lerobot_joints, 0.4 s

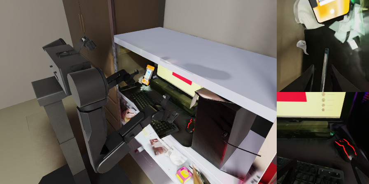R joints 2 5 -1 -113 -6 -1 42, 442 -225 136, 93 1 -36, 0 -100 -2, 99. L joints 17 -5 1 88 -8 -5 -70, 505 270 44, 56 20 -80, -1 -97 -25, 30. Camera -132 -692 751, 49 67 -56, 81 -59 0
{"right_j1.pos": 1.9, "right_j2.pos": 5.0, "right_j3.pos": -0.8, "right_j4.pos": -112.7, "right_j5.pos": -5.7, "right_j6.pos": -1.2, "right_j7.pos": 41.5, "right_grip.pos": 99, "left_j1.pos": 16.5, "left_j2.pos": -5.5, "left_j3.pos": 0.8, "left_j4.pos": 88.5, "left_j5.pos": -8.5, "left_j6.pos": -5.1, "left_j7.pos": -70.2, "left_grip.pos": 30}

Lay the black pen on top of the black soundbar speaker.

{"right_j1.pos": 1.9, "right_j2.pos": 5.0, "right_j3.pos": -0.8, "right_j4.pos": -112.7, "right_j5.pos": -5.7, "right_j6.pos": -1.2, "right_j7.pos": 41.5, "right_grip.pos": 100, "left_j1.pos": 16.7, "left_j2.pos": -5.1, "left_j3.pos": 0.8, "left_j4.pos": 88.1, "left_j5.pos": -8.7, "left_j6.pos": -5.0, "left_j7.pos": -69.9, "left_grip.pos": 30}
